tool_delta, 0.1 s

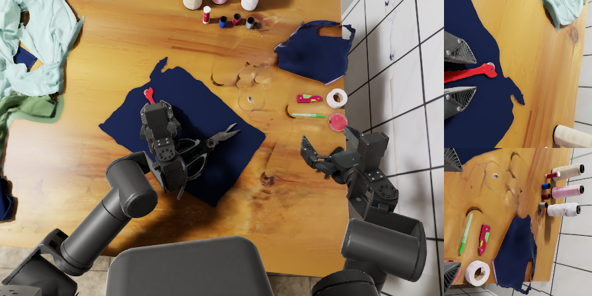R 333 760 209, -21 60 77, 97 0 25, 108. L -91 862 285, -21 59 78, 96 0 27, 35. Camera 880, 10 97 20, 99 -10 0

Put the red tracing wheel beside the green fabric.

L498500502500500500499
